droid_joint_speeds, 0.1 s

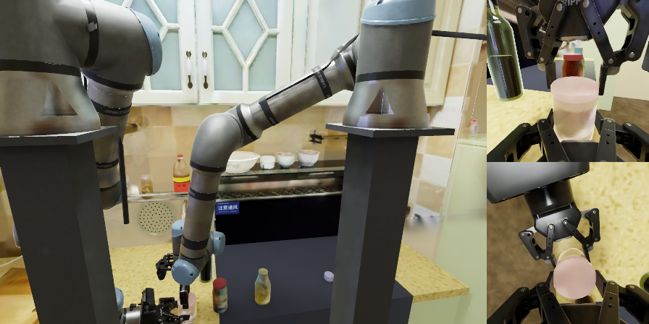R joints -25 -208 -50 -12 90 -23, 354 145 86, 0 0 -100, 100 -3 0, 69. L joints -45 -238 -31 -67 33 159, 354 149 36, 24 -95 -22, -97 -25 0, 65. Camera -435 53 815, 96 -16 -23, -16 -99 0

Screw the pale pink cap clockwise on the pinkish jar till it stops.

[-0.01, 0.00, 0.01, -0.01, 0.01, 0.87, 0.67, 0.00, 0.00, 0.00, 0.00, 0.00, 0.00, 0.71]
